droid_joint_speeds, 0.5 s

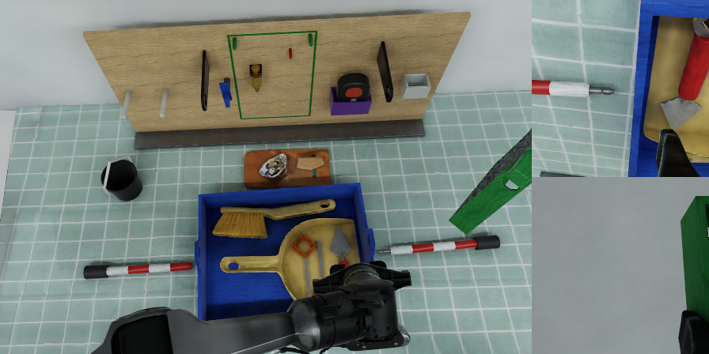R joints -51 61 -62 85 62 21, 313 -366 449, 98 21 -6, -10 20 -97, 5. L joints -77 121 -97 28 61 89, 205 -130 103, 43 -8 -90, -5 99 -11, 34. Camera 12 -9 858, 45 3 -89, 0 -100 -4

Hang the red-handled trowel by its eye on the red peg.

[0.00, 0.00, 0.00, 0.00, 0.00, 0.00, 1.00, 0.00, 0.00, 0.00, 0.00, 0.00, 0.00, 0.65]
